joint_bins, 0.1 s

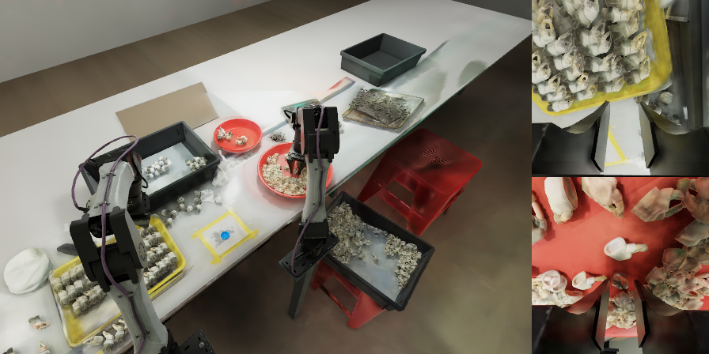R joints -39 116 82 -56 0 23, 273 -452 19, 0 1 -100, -88 -47 0, 27. L joints -23 121 110 -80 -20 -93, 381 116 107, 11 32 -94, 94 -33 0, 33. Camera -211 120 837, 50 -42 -76, -65 -76 0

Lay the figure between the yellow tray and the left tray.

128 128 128 128 128 128 78 125 136 137 125 129 117 96
